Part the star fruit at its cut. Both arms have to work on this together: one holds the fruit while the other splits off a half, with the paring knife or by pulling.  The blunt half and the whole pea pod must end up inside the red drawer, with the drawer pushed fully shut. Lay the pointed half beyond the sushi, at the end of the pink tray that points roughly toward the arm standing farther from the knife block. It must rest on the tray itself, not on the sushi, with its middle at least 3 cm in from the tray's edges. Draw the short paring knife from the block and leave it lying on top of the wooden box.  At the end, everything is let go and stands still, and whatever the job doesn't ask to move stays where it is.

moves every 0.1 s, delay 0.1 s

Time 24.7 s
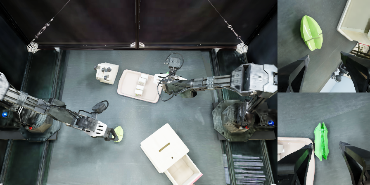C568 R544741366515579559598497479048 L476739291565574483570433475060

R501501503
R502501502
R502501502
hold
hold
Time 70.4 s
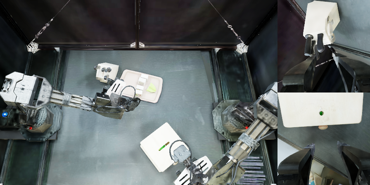C568 R549726258485595527581497558040 L469716350471559575451558435032

L499503500
hold
hold
hold
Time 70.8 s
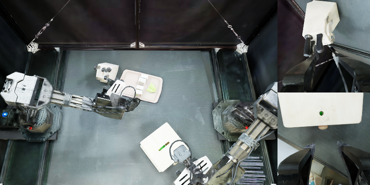C568 R548726258485595527581497558040 L469717350470559575451558435032

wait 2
L499505508
L497509515
L497510519
L496507516
L496505514
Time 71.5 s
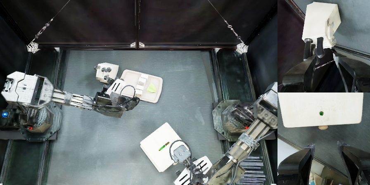C568 R548726258485595527581497558040 L468720354471559576450558436032

L497505513
L497505512
L496505512
L497503509
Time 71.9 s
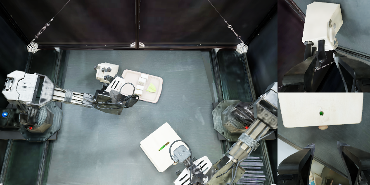C568 R548726258485595527581497558040 L468721356471559576450558436032

L497503509
L497504510
L497504509
L498502508
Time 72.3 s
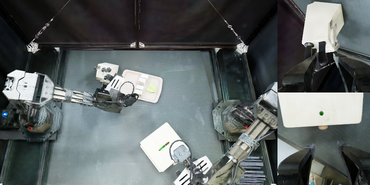C568 R548726258485595527581497558040 L467722359471559576450558436032

L498501506
L498501506
L498501506
L498501505500500500469
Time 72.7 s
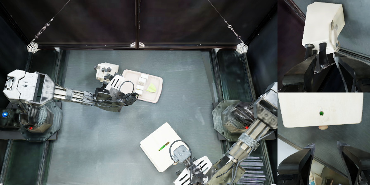C568 R548726258485595527581497558040 L467723359471559576450558436032

L498500504500500500469
L498500503500499500482
L498499503500499500484
L498499503500499500484
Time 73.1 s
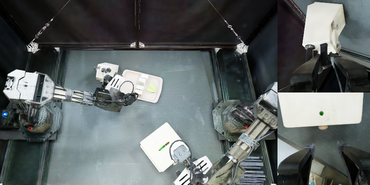C568 R548726258485595527581497558040 L467723360472558576450558436017

L499500503500499500484
L499500502
hold
hold
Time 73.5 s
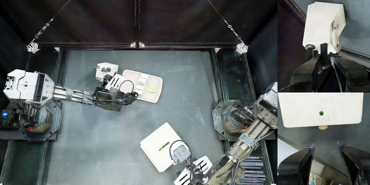C568 R548726258485595527581497558040 L467723360471558576450558436017

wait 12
L501487491500501499490
L502473482500502498490
L502464477500502497490
L502462474500503497490
L500464475500503497490
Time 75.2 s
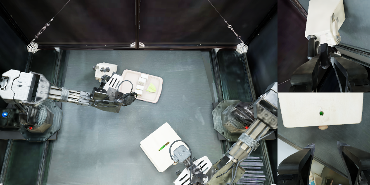C568 R548726258485595527581497558040 L465714355470559575450558435017

L500465476500502498490
L499465476
L499465476
L504469473497502490490
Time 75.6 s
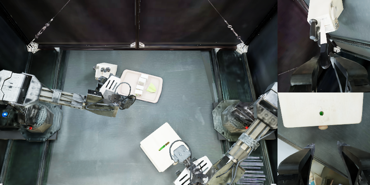C568 R548726258485595527581497558040 L464703348470559575451558435017

L510474470494502483490
L519482466492501479490
L524488463492501478490
L519492473494501484490
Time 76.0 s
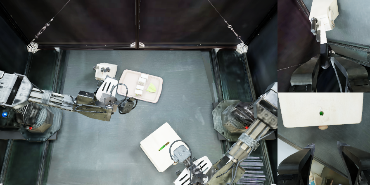C568 R548726258485595527581497558040 L468698338482569570463561430017

L521495473495502485490
L526497470494501483490
L524497472495501485490
L526500470494502485490
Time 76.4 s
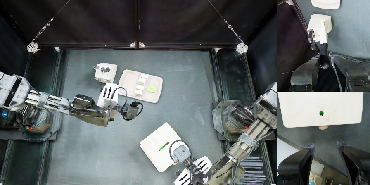C568 R548726258485595527581497558040 L474697329494576565474562426017

L529502467493501484490
L527503470494502486490
L528503468494502485490
L530504467494501484490
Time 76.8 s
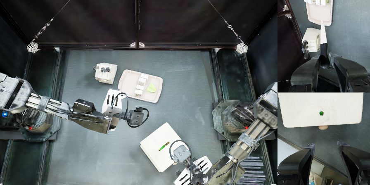C568 R548726258485595527581497558040 L482698321507581559485559421017

L527504469495501486490
L528505468494502485490
L531506466493502483490
L529505469494502485490
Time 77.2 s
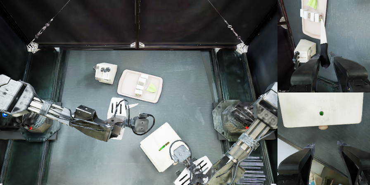C568 R548726258485595527581497558040 L491701312521582553496555416017

L529505467494502485490
L530506466493502484490
L528505469494502485490
L528505468495502484490
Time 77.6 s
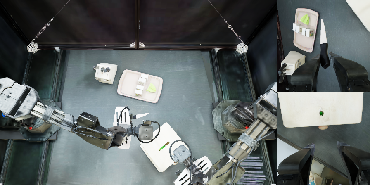C568 R548726258485595527581497558040 L499704303534582547505548412017

L530506467494502483490
L527506470495502485490
L527508469495502485490
L528510469494502483490
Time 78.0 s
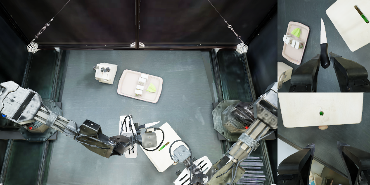C568 R548726258485595527581497558040 L508707295547578542514540409017

L524508471495503485490
L523511471495503485490
L525516470494502484490
L519513474496503487490
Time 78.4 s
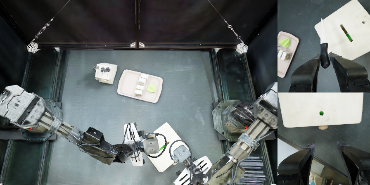C568 R548726258485595527581497558040 L517712287561571536523528407017

L516515476496504487490
L515515478496503486490
L513516479496503487490
L508515483498504491490
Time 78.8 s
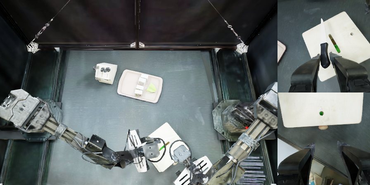C568 R548726258484595527581497558040 L522717282571562532527518405017

L504514487499504494490
L501513490500503496490
L500511490500503497490
L500509490501503498490
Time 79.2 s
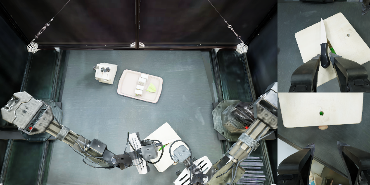C568 R548726258484595527581497558040 L523722281575559531528514405017

L500508490501503498490
L499508490500503498490
L499509491500503498490
L499507491501503498490
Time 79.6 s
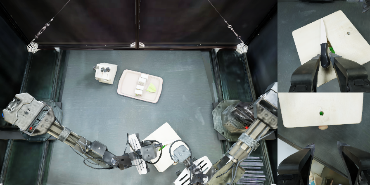C568 R548726258484595527581497558040 L524725280576558531528513405017

L499503491501503499490
L498503491501503500490
L498502491500503500490
L498502491500503500490
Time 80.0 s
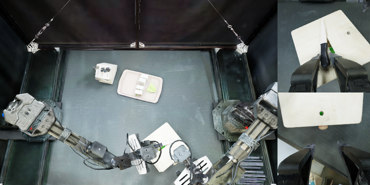C568 R548726258484595527581497558040 L524725280577557530528513405017

L498502491
L498502491
L498501492
L498501493
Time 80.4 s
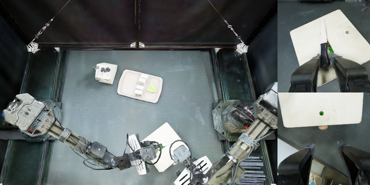C568 R548726258484595527581497558040 L524726279577556530527513405017

L499501496
L499501496
L499501497
L499501497
L499501497
L499501498
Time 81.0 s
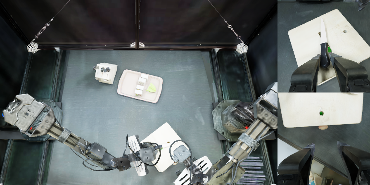C568 R548726258484595527581497558040 L523726278577556529526513404017

hold
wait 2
L500501501501500500520
L500501501501500500520
L500501501501500500516
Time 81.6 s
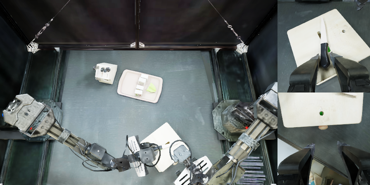C568 R548726258484595527581497558040 L523725278578556529525514404032

hold
hold
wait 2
L498483498
L496464496
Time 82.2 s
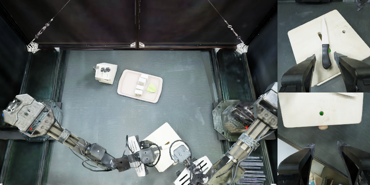C568 R548726258484595527581497558040 L523725278577556529525515404035

L495447495
L498432496498499497500
L502445501497498496500
L504464505497498496500
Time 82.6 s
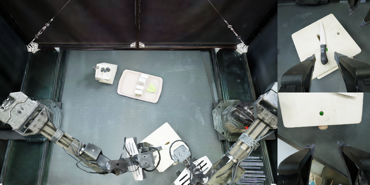C568 R548726258484595527581497558040 L520714275576559529524516404035

L505476506498498496500
L505478506499499496500
L505478506499499496500
L506478506499499495500
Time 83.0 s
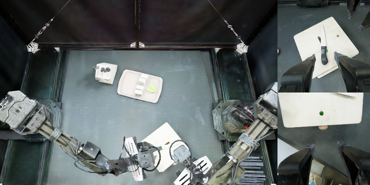C568 R548726258484595527581497558040 L520712274576559528524515404035

L505482506499499496500
L503490505
L502495505
L502498504
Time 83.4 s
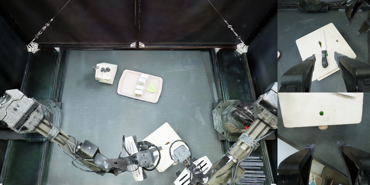C568 R548726258484595527581497558040 L521708275578557528524514404035

L501500503
L500500502
hold
hold
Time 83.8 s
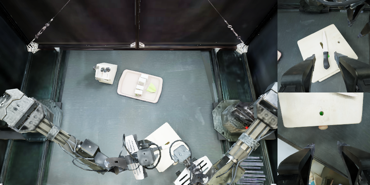C568 R548726258484595527581497558040 L522708276578556528525514404035

hold
hold
hold
hold
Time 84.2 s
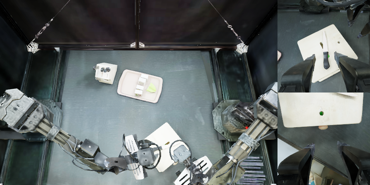C568 R548726258484595527581497558040 L522707276578556528525514404035

hold
hold
hold
hold
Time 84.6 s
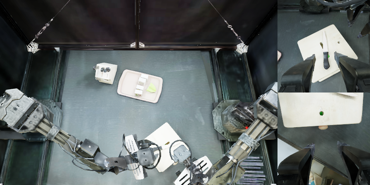C568 R548726258484595527581497558040 L522707276578556528525514404035

hold
hold
hold
hold
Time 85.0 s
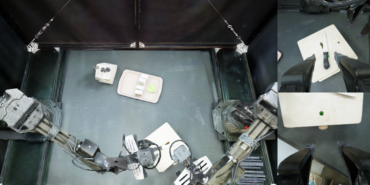C568 R548726258484595527581497558040 L522707276578556528525514404035

done
